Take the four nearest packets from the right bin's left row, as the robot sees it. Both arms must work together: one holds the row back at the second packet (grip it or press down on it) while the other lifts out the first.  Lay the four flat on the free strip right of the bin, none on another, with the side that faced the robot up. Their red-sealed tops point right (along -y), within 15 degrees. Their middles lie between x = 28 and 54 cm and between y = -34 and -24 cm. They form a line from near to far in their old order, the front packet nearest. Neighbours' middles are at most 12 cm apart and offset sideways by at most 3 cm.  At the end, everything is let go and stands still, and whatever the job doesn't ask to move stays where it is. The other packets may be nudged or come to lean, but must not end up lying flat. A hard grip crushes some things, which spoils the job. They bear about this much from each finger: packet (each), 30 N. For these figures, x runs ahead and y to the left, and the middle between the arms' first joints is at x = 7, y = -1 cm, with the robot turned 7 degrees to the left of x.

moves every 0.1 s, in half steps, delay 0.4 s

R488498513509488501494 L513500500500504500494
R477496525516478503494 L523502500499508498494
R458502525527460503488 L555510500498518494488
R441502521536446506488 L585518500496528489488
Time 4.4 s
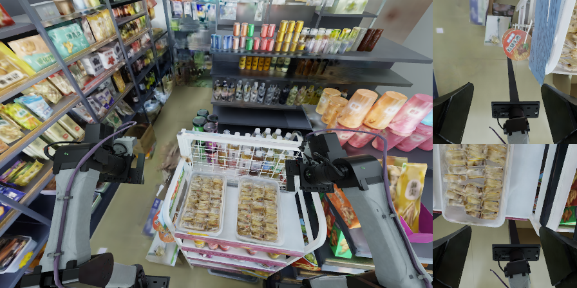C546 R571637326503587549600499496087 L421638330502588548600500496087

R422506508545430508488 L619532496489538481488
R411506506553418507488 L644538494484542474488
R399516502561408506488 L673550490476546468488
R391524498568404506488 L689564489468550464488
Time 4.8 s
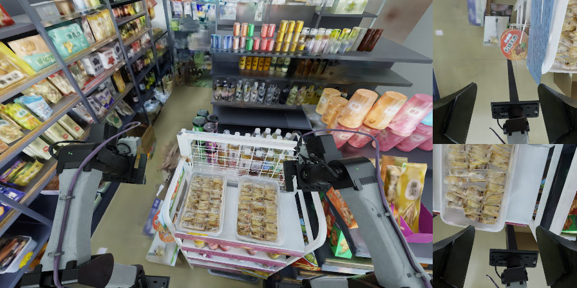C546 R569640328499586552600499504075 L425639330505588547600499491076

R389532492572402505488 L703576486460548465488
R388532488576402505488 L710580482454546465488
R392538487572408505488 L713582480452540466488
R397542485567414504488 L711582479451536469488
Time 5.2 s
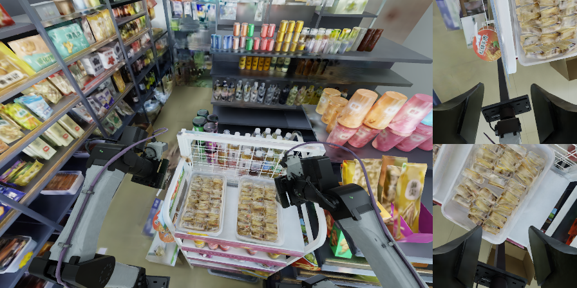C546 R557649324475576560591498541057 L447646329523590536594489467058

R408548486554424504489 L703572482455530469488
R418554484544434504493 L698564484460526470488
R436554486528448501500 L676560483463520473488
R450556484515460499500 L661560482466516476488
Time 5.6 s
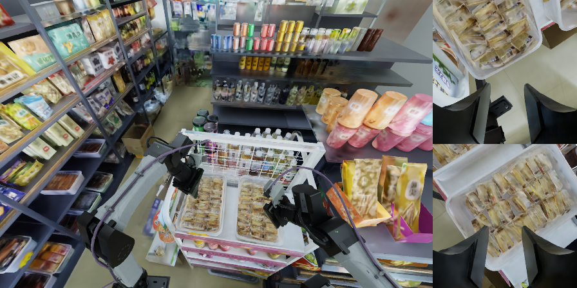C546 R544665317447562559564484575040 L479661327539592505580469450041

R464552494501472496500 L633560479470512481488
R474554499492482494500 L613560477473512484488
R480548505487488494500 L582556473475510490491
R483546506487490494500 L560556472477508495493
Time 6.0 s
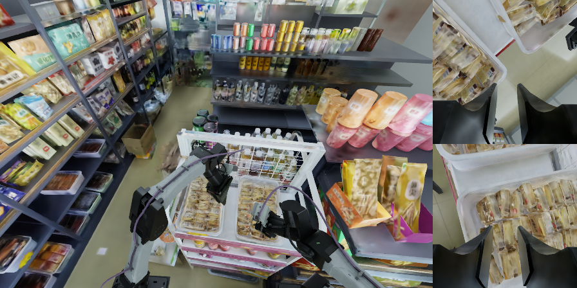C546 R535680311433558547540474588031 L508676326546587482569452446024

R486536507490492495500 L538546470478506499495
R484522510493494498500 L525538470481506500495
R484506514498494501500 L518522473483506500500
R484496516501496504500 L517512475485504499500
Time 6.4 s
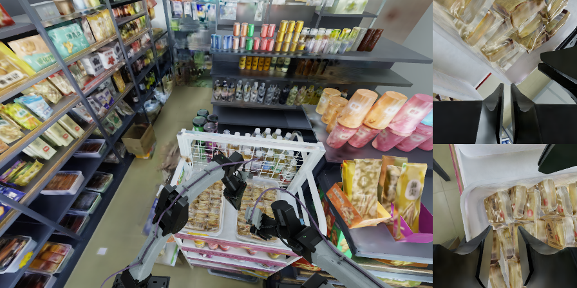C546 R533693310436567536533481593031 L525690325548582470563444447005

R483486517504496505500 L514502478487504498500
R483478517506494506500 L508498476487502498504
R482478515506494506500 L507498476487502498500
R484476514506496506500 L504498475487502498500
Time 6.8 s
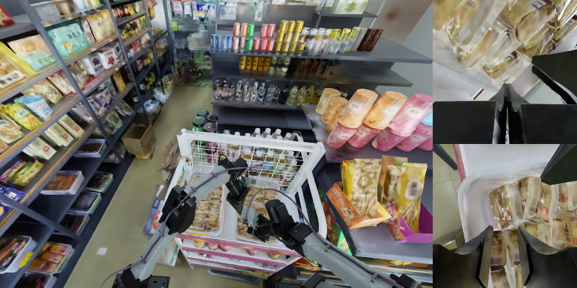C546 R534699310438572531532486594031 L528695324546582467563443448000

R484478514506494506500 L504498475487502498500
R484478514506496506500 L504498475487502498500
R485482512505496507500 L503500478487502500500
R489488506504496505500 L500502483490502501500
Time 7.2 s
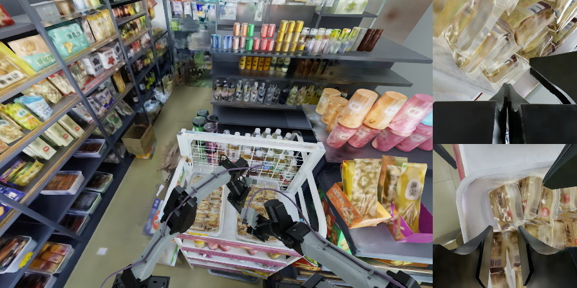C546 R533700310439573531532487594031 L528696324546582467563443447000

R494494502 L495504487492500503500
R496496501 L495502493495500504500
L495500498
L496500499
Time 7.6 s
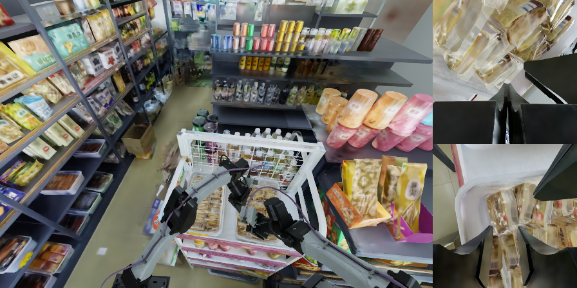C546 R532698311437571532531485594031 L530695322548580464561440448000

hold
L501498504
L501496504
L501498504
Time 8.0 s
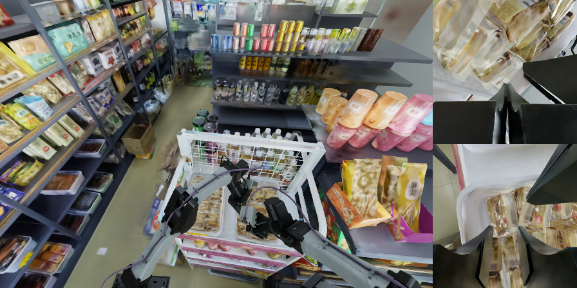C546 R531697312436570531530485594031 L529695320546580461562439450000

hold
hold
hold
L501502504
